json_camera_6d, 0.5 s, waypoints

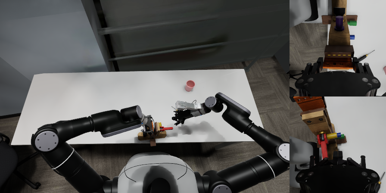R 173 133 969, -70 35 62, 5 -85 53, 0. L 36 170 917, 36 38 85, -10 -89 44, 55. Camera 1159, -2 -43 -90
{"right": {"position": [0.173, 0.133, 0.969], "rotation": [-0.717, -0.398, -0.572, 0.046, -0.846, 0.532], "gripper": 0.000}, "left": {"position": [0.036, 0.170, 0.917], "rotation": [-0.926, 0.246, 0.286, -0.099, -0.890, 0.445], "gripper": 0.055}}

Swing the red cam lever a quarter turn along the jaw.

{"right": {"position": [0.167, 0.171, 0.970], "rotation": [-0.572, -0.334, -0.749, -0.083, -0.885, 0.458], "gripper": 0.000}, "left": {"position": [0.037, 0.169, 0.917], "rotation": [-0.922, 0.250, 0.295, -0.100, -0.890, 0.444], "gripper": 0.015}}
